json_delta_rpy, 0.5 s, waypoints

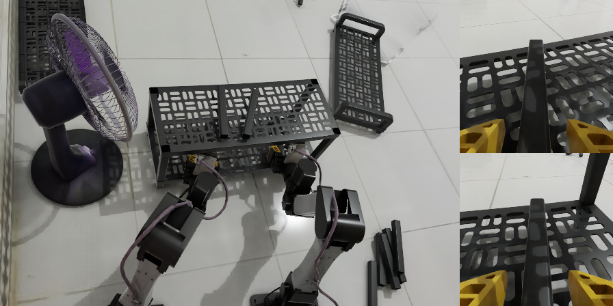R 473 -281 87, 97 -3 -25, -3 -100 1, 45. L 432 -8 82, 93 -24 -26, -24 -97 1, 45. Camera -112 217 1093, 47 -26 -84, -13 -96 23

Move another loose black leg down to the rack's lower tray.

{"right": {"position": {"x": -1.9, "y": 1.9, "z": -7.9}, "rotation": {"roll": 0.8, "pitch": 1.3, "yaw": 0.1}}, "left": {"position": {"x": 6.9, "y": 2.8, "z": -5.5}, "rotation": {"roll": 0.5, "pitch": 0.2, "yaw": 1.0}, "grip": 0.47}}
